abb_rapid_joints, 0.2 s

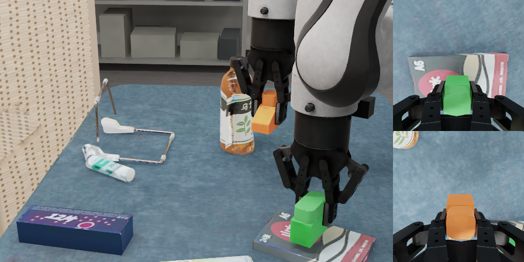R joints 15 -23 0 -168 10 147 72, 323 -153 142, 1 10 -100, -93 35 2, 29. L joints -32 -2 -12 -166 -1 163 27, 246 15 59, -1 2 -100, -90 43 2, 29. Camera 307 754 481, 14 -91 -38, -99 -15 0
T_ROB_R: MoveAbsJ [14.7,-22.9,-0.1,-168.0,9.8,147.1,72.4], vmax, fine, tool0;
T_ROB_R: g_MoveTo 29.0;
T_ROB_L: MoveAbsJ [-31.7,-2.5,-12.4,-166.0,-0.8,162.7,27.4], vmax, fine, tool0;
T_ROB_L: g_MoveTo 29.2;

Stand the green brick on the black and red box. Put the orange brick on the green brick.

T_ROB_R: MoveAbsJ [13.8,-26.5,1.4,-170.3,9.6,147.2,76.7], vmax, fine, tool0;
T_ROB_R: g_MoveTo 0.3;
T_ROB_L: MoveAbsJ [-31.7,-0.1,-12.4,-165.7,-0.8,165.4,27.2], vmax, fine, tool0;
T_ROB_L: g_MoveTo 0.0;
